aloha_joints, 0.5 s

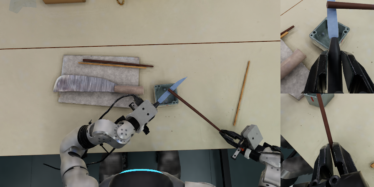R joints 33 -56 -28 4 37 -10 74, 153 -274 65, 52 67 -54, 79 -61 0, 6. L joints -42 28 -34 -37 -92 70 56, 236 -38 90, 52 -59 -62, -76 -65 -2, 20. Camera 148 4 850, 18 0 -98, -1 -100 0
[-0.740, 0.485, -0.601, -0.652, -1.608, 1.226, 0.975, 0.25, 0.578, -0.971, -0.487, 0.065, 0.641, -0.171, 1.289, 0.08]

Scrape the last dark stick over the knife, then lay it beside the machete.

[-0.740, 0.485, -0.601, -0.652, -1.607, 1.226, 0.976, 0.00, 0.677, -1.059, -0.559, -0.165, 0.733, -0.007, 1.154, 0.03]
